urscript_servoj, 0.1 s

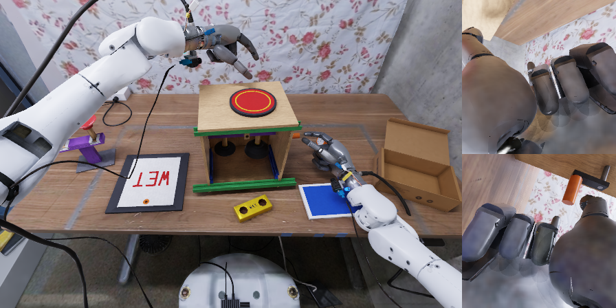R joints -67 -36 -17 -87 33 26 -1, 553 -210 123, 43 90 1, -85 40 34, 41, tips -60 -140 229, -60 -191 232, -20 -142 134, -1 -145 130, 17 -145 120. L joints 5 38 45 -93 5 4 -29, 642 -21 317, -5 -47 -88, 97 -24 8, 80, tips -87 124 216, -90 221 214, -35 150 115, -16 152 116, 7 157 113. Camera 42 28 609, 68 1 -74, 0 -100 -1
servoj([-1.1649, -0.6369, -0.2909, -1.5199, 0.5684, 0.4523, -0.0177]) # right
rq_move(145) # right
set_thumb([-0.060, -0.140, 0.229]) # right
set_index([-0.060, -0.191, 0.232]) # right
set_middle([-0.020, -0.142, 0.134]) # right
set_ring([-0.001, -0.145, 0.130]) # right
set_little([0.017, -0.145, 0.120]) # right
servoj([0.0931, 0.6598, 0.7791, -1.6159, 0.0833, 0.0762, -0.4975]) # left
rq_move(40) # left
set_thumb([-0.087, 0.124, 0.216]) # left
set_index([-0.090, 0.221, 0.214]) # left
set_middle([-0.035, 0.150, 0.115]) # left
set_ring([-0.016, 0.152, 0.116]) # left
set_little([0.007, 0.157, 0.113]) # left

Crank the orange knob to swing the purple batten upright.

rq_move(147) # right
servoj([0.0931, 0.6586, 0.7820, -1.6187, 0.0857, 0.0807, -0.4987]) # left
rq_move(41) # left
